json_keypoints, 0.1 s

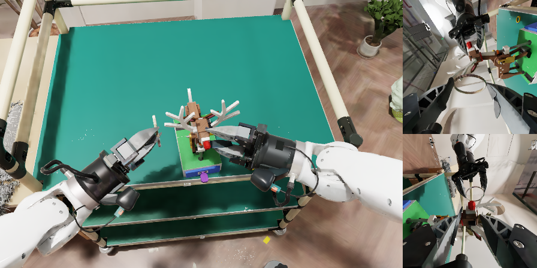R 498 -43 188, 38 93 0, 4 -2 100, 43. L 507 72 206, 59 -79 16, 32 5 -94, 64. Camera 179 6 746, 51 -5 -86, -9 -100 1
{"right": {"points": [452.8, -153.7, 187.2, 497.2, -42.2, 155.9, 499.5, -43.3, 219.1]}, "left": {"points": [436.4, 166.7, 187.3, 520.7, 73.8, 166.5, 493.6, 69.3, 245.6]}}

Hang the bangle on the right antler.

{"right": {"points": [452.7, -153.7, 187.2, 497.2, -42.2, 155.7, 499.5, -43.3, 219.2]}, "left": {"points": [437.7, 159.5, 186.0, 514.9, 65.1, 184.8, 500.5, 62.9, 225.7]}}
